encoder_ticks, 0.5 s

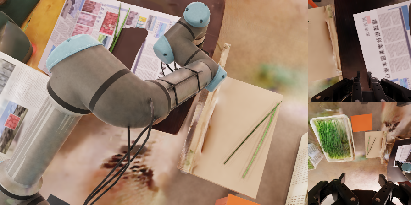R joints 46 -126 111 -95 -69 -42, 380 -329 598, 47 4 -88, -2 100 3, 88. L joints 73 -38 83 -136 -90 -13, 718 196 72, 1 -1 -100, 7 100 0, 22. Camera 163 53 1363, 25 13 -96, 46 -89 0
2566,616,3315,966,1260,1573,88,2879,1620,2997,498,1018,1903,22

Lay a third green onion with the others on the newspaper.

2566,616,3315,966,1260,1573,88,2690,1658,2937,522,1019,1807,22
